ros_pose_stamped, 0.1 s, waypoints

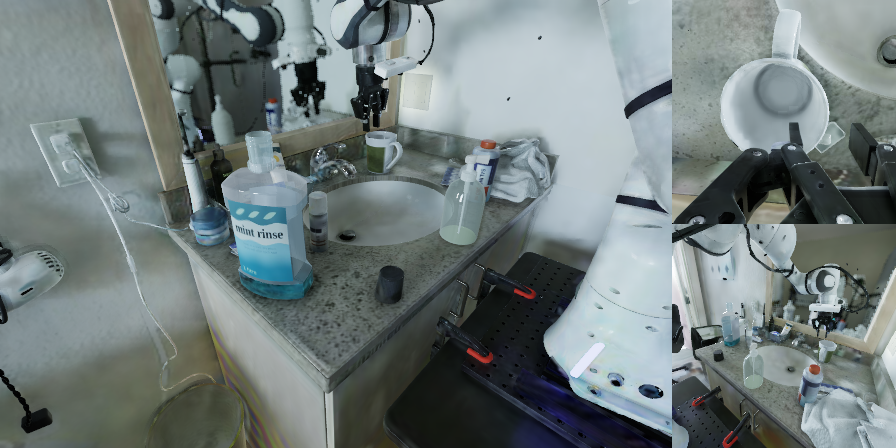R 657 -230 148, 0 -12 -99, 2 99 -12, 41. Camera 49 535 379, 61 -61 -50, -71 -70 -1
pose: {position: {x: 0.6575, y: -0.2297, z: 0.1479}, orientation: {x: -0.008, y: -0.998, z: 0.058, w: 0.000}}
gripper: {position: 0.0406}

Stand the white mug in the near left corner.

pose: {position: {x: 0.6556, y: -0.2301, z: 0.1328}, orientation: {x: -0.008, y: -0.998, z: 0.059, w: 0.002}}
gripper: {position: 0.0400}
